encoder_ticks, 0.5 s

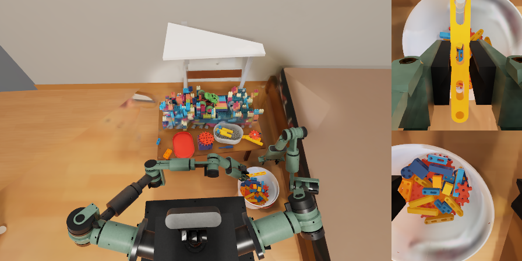R joints 127 -67 -71 -101 28 143 8, 403 -463 4, -2 1 -100, 0 -100 -1, 75. L joints 14 115 -21 -62 -61 57 -3, 319 -303 46, -2 -63 -78, -100 4 -1, 13. Camera -130 -16 1263, 54 0 -84, -5 -100 -2
3492,1288,1238,901,2372,3680,2140,75,2204,3359,1808,1344,1348,2700,2009,13

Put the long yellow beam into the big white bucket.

3492,1288,1238,901,2372,3680,2140,75,2346,3362,2001,1463,1333,2337,2068,0
